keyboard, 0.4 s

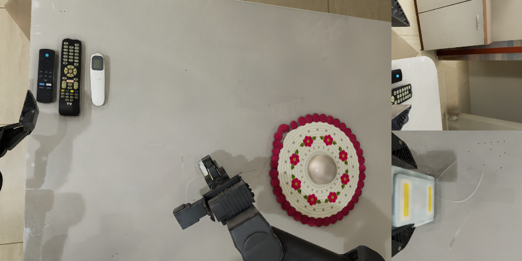R 278 805 -70, 22 97 13, -52 0 86, 81. L -223 677 139, 12 29 95, 99 0 -13, 108. Camera 853, 27 96 6, 96 -27 0

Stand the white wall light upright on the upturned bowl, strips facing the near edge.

R> d4 r13 x11
